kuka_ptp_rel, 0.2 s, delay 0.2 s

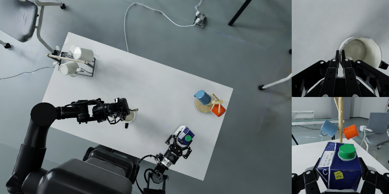R joints -30 -5 75 102 16 13 30, 327 -363 134, 93 -33 -18, -34 -94 0, 75. L joints -82 7 13 -73 70 -43 15, 362 7 73, 14 -25 -96, -82 -58 3, 8. Camera 397 -110 1208, 6 2 -100, 32 -95 0

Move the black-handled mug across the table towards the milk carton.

R: PTP_REL {A1 -0.18, A2 0.09, A3 0.11, A4 0.17, A5 -0.04, A6 -0.04, A7 -0.13}
R: GRIP(59.4)
L: PTP_REL {A1 -0.12, A2 0.14, A3 -0.09, A4 -0.27, A5 -0.19, A6 0.06, A7 0.32}
L: GRIP(35.7)
